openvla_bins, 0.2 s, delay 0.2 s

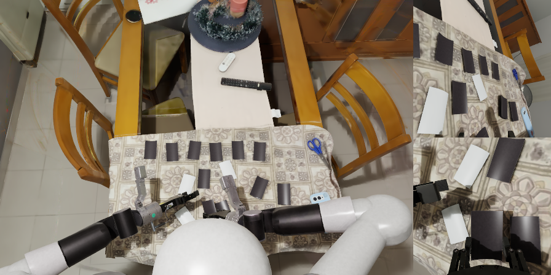R 22 278 1161, -46 6 89, 88 -10 46, 48. L -61 205 1148, 75 -25 61, 58 -20 -79, 68. Camera 1243, 0 -38 -92

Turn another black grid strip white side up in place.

129 124 122 123 104 143 156 132 131 125 125 142 120 254
